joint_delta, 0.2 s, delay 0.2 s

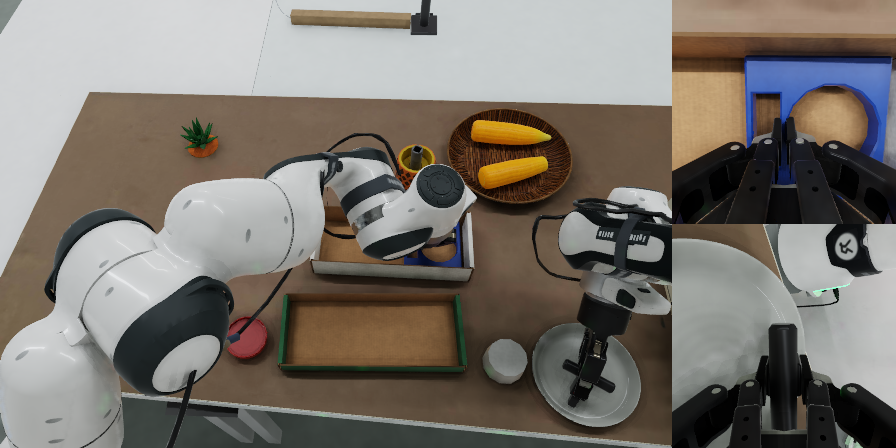R joints 20 1 -18 -143 11 97 111, 242 -330 43, -72 13 -68, -62 32 71, 29. L joints -30 28 -17 -108 29 142 -65, 515 -53 28, 26 1 -97, 2 -100 -1, 7. Camera -4 16 949, 52 10 -85, 10 -99 -6

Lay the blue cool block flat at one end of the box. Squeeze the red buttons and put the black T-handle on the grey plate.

R500497500499500500501471 L502520494524492490513493
